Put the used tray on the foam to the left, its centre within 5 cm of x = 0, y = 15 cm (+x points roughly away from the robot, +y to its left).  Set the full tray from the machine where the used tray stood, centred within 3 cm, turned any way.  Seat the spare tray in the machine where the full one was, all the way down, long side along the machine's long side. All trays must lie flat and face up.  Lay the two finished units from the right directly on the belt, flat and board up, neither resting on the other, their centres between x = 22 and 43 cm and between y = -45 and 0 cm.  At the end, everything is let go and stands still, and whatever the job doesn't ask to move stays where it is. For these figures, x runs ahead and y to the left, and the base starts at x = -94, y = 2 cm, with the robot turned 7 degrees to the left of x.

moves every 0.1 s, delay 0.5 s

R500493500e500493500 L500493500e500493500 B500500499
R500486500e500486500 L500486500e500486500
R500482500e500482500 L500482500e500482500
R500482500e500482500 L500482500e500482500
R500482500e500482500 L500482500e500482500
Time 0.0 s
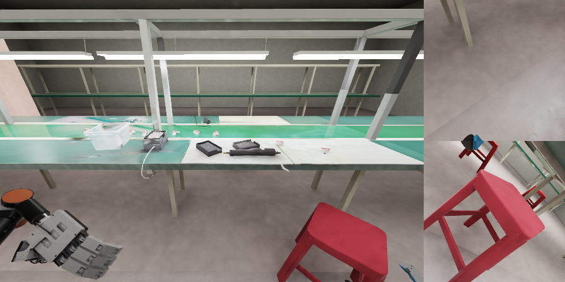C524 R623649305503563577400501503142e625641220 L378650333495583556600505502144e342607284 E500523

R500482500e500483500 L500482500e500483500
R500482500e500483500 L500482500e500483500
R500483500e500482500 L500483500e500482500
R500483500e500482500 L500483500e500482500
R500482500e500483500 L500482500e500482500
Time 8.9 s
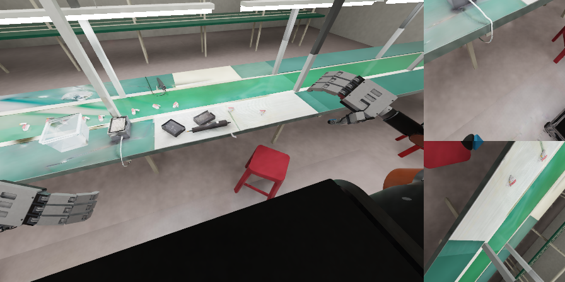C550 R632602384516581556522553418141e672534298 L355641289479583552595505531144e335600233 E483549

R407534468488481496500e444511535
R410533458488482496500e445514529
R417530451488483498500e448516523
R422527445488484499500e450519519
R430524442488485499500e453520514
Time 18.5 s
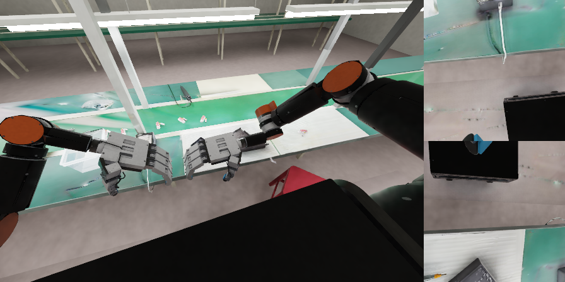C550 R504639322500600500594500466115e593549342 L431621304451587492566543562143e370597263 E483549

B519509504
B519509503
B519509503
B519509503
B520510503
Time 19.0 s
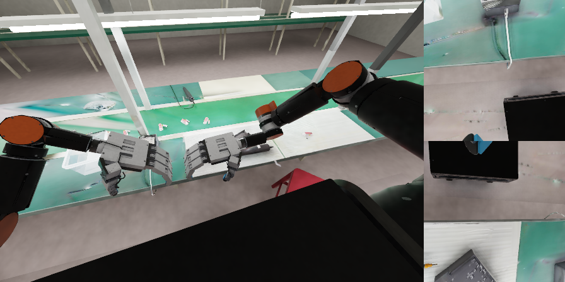C550 R504639322500600500594500466115e593549342 L431621304451587492565543562143e370597263 E483549

B520510503
B520510503
B520510503
B519510503
B519510503
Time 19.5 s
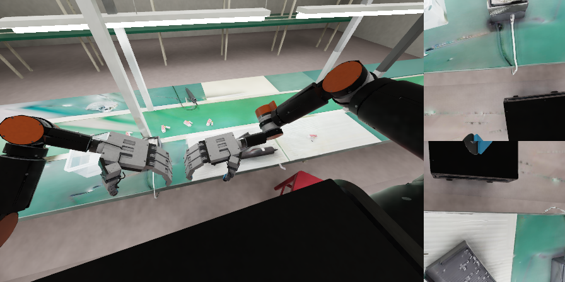C550 R504639322500600500594500466115e593549342 L431621304451587492565543562143e370597263 E483549

B519509503
B519509503
B520509503
B520509503
B520510503
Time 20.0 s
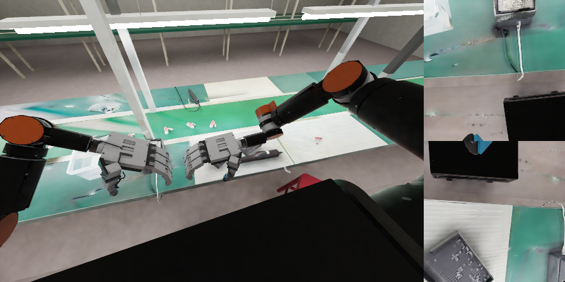C550 R504639322500600500594500466115e593549342 L431621304451587492565543562143e370597263 E483549

B519510503
B519510503
B519510503
B519510503
B520509503
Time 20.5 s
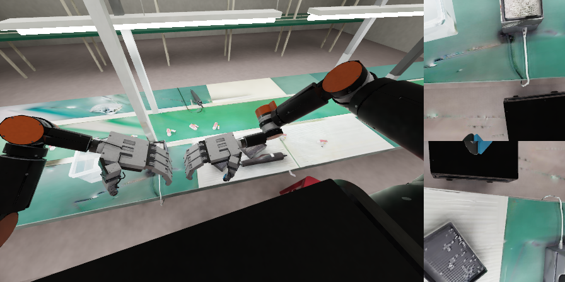C550 R504639322500600500594500466115e593549342 L431621304451587492565543562143e370597263 E483549

B520509503
B520509503
B519510503
B519510503
B519510503
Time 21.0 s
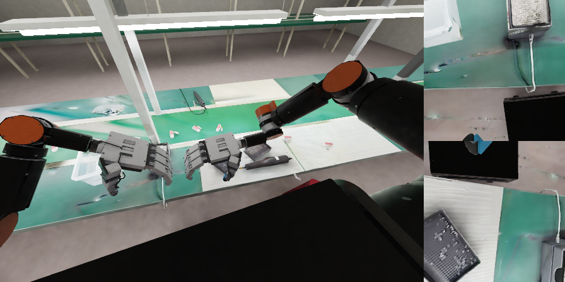C550 R504639322500600500594500466115e593549342 L431621304451587492565543562143e370597263 E483549

B519510503
B520509503
B520509503
B520509503
B520510503
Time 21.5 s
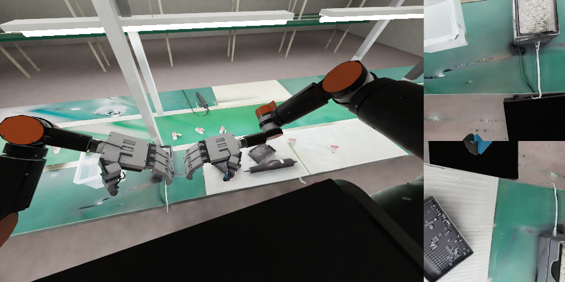C550 R504639322500600500594500466115e593549342 L431621304451587492565543562143e370597263 E483549

B519510503
B519510503
B519510503
B519509503
B519509503
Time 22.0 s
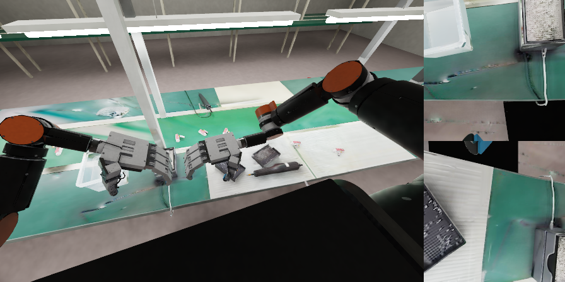C550 R504639322500600500594500466115e593549342 L431621304451587492565543562143e370597263 E483549

B519509503
B520509504
B520510504
B520510503
B520510503
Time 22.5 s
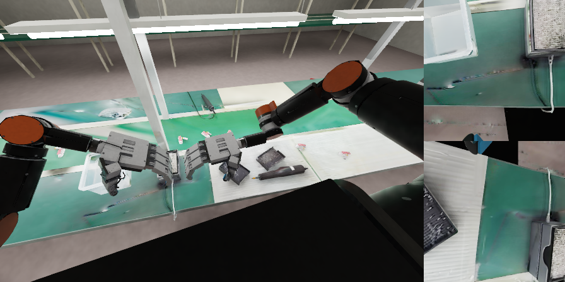C550 R504639322500600500594500466115e593549342 L431621304451587492565543562143e370597263 E483549

B519510503
B519509503
B519509503
B519509503
B520509503
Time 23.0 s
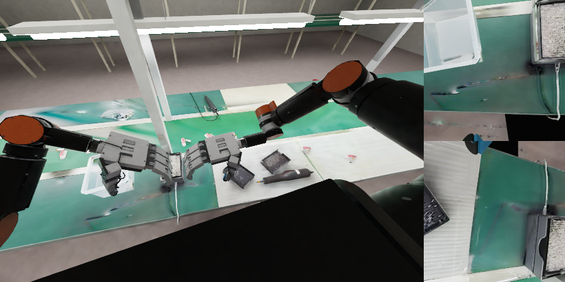C550 R504639322500600500594500466115e593549342 L431621304451587492565543562143e370597263 E483549

B520510503
B520510503
B520510503
B519510503
B519509503
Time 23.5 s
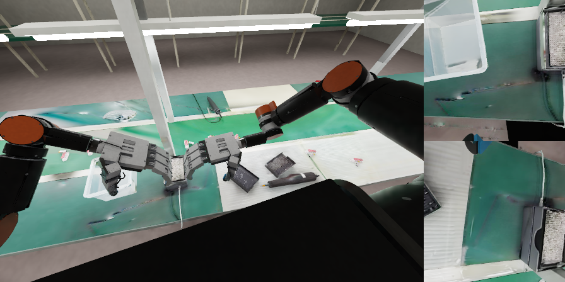C550 R504639322500600500594500466115e593549342 L431621304451587492565543562143e370597263 E483549

B519509503
B519509503
B519509503
B515508503
B511506502
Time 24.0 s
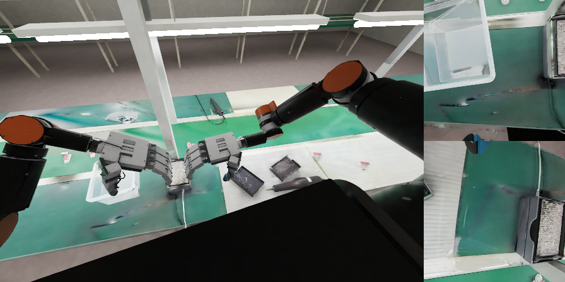C550 R504639322500600500594500466115e593549342 L431621304451587492565543562143e370597263 E483549

B506503501
hold
hold
hold
R498502501 L503501504
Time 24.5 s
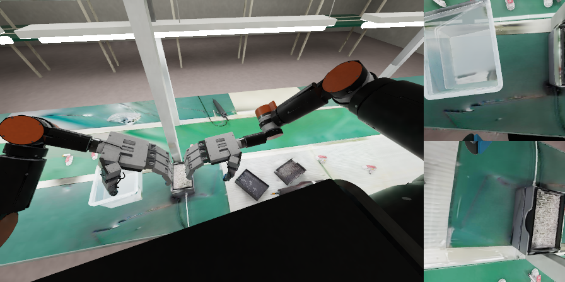C550 R504639322500600500594500466115e593549342 L431621304451587492565543562143e370597263 E483549

R497505502 L505502508
R496510502 L509504513
R494514503 L513507518
R494516503 L512513516
R495517502 L509519512499500500500
R498515501 L505525505
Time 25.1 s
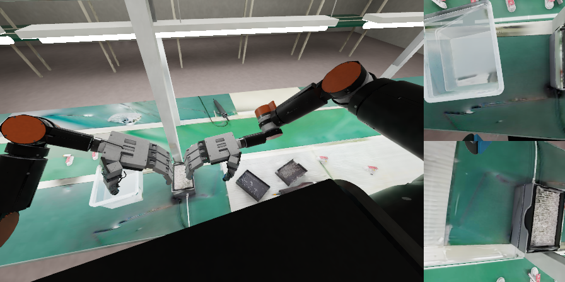C550 R503639322500600500594500466115e592550342 L431621305451587492565543562143e371597264 E483549

R499514500500501500500 L502528501
R500514500 L499526499
R500514499 L499523499
R500513499 L498520499
R500511500 L498516498
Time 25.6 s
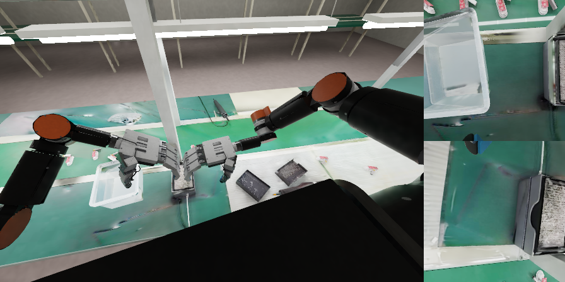C550 R501647324500600500594500466115e589557342 L436628313451587492565543562143e377597266 E483549

R500508500 L499511499
R500505499 L499507500
R500502500500500500484 L500503500500500500479
R500501500500500500484 L500501500500500500479
hold
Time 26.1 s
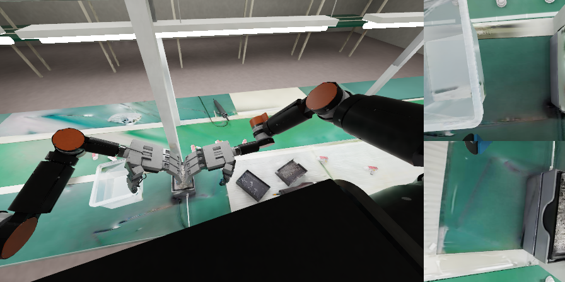C550 R500654324500600500594500465115e588563342 L436641313451587492566543562143e378602262 E483549

R500500500500500500505 L499500500500500501505
L500501500
hold
hold
hold
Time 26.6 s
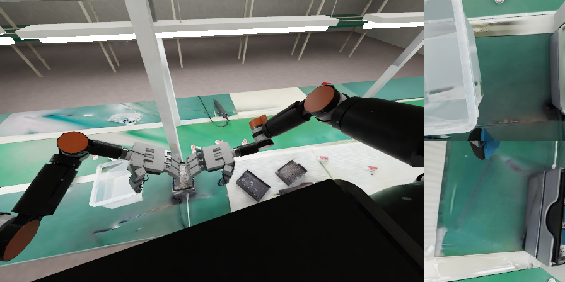C550 R500656323500600500594500465103e587565342 L437643313451587492566543562125e378604262 E483549

R501499500 L499498500
R501496500 L499496500
R501492501 L499492500
R500488501 L499488500
R500487500 L499487500
R501487500 L500487501
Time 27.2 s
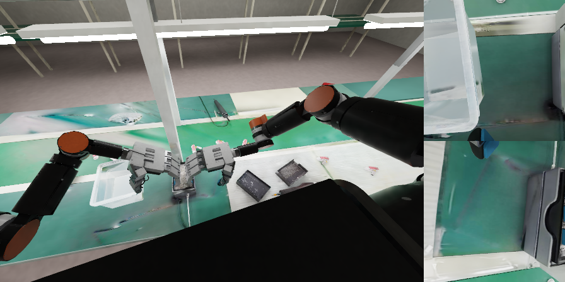C550 R500656323500600500594500465103e587565342 L437643313450586491565544562125e378603262 E483549

R501490501 L500490501
R500494501 L499494500
R500498500 L499497500
hold
hold
